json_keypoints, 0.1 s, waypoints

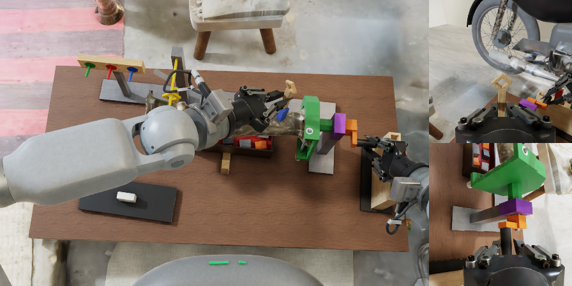R 463 -297 318, 64 26 -73, 76 -6 64, 23. L 510 -98 448, 49 -73 -47, -83 -56 1, 12. Camera 135 35 1289, 31 1 -95, 4 -100 0
{"right": {"points": [386.6, -327.6, 404.9, 446.5, -295.4, 303.7, 479.2, -298.0, 331.4]}, "left": {"points": [451.1, -9.8, 504.6, 496.6, -106.6, 448.0, 522.8, -88.9, 447.7]}}

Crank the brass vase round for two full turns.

{"right": {"points": [377.8, -331.4, 412.0, 432.7, -298.3, 307.0, 474.7, -301.3, 342.3]}, "left": {"points": [449.9, 2.7, 534.1, 501.4, -90.9, 478.6, 518.0, -79.6, 478.6]}}
